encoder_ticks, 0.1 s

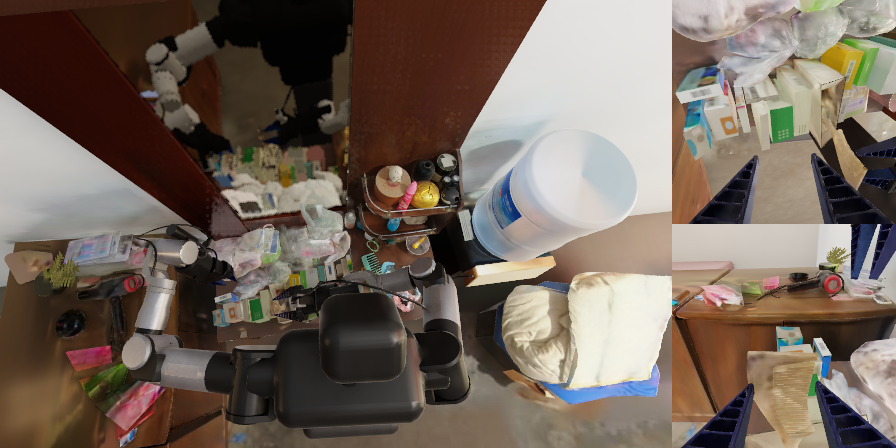R joints -62 -24 99 -92 -54 -13 -94, 182 230 121, -11 97 -20, 99 11 0, 51. L joints -16 77 -5 -94 94 98 69, 274 382 172, -12 -28 -95, 17 -95 26, 46. Camera 73 16 1331, 32 -1 -95, -6 -100 -1
1341,1775,3169,997,1439,1904,975,51,1868,2919,1996,973,3121,3159,2832,46

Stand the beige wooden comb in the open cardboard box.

1342,1816,3222,1088,1461,1830,1004,40,1868,2919,1996,973,3121,3159,2832,45
